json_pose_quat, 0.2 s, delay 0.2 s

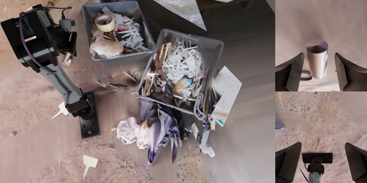R 277 -277 300, 45 0 -89, -2 -100 -2, 87. L -49 562 23, 20 19 -96, 88 -46 9, 61. Camera 198 -13 772, 5 36 -93, 97 -22 -3
{"right": {"position": [0.277, -0.277, 0.300], "rotation": [0.005, -0.973, 0.014, -0.232], "gripper": 0.087}, "left": {"position": [-0.049, 0.562, 0.023], "rotation": [0.031, -0.844, -0.517, -0.137], "gripper": 0.061}}

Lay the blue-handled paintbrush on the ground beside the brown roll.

{"left": {"position": [-0.046, 0.560, 0.074], "rotation": [0.027, -0.845, -0.517, -0.135], "gripper": 0.062}}
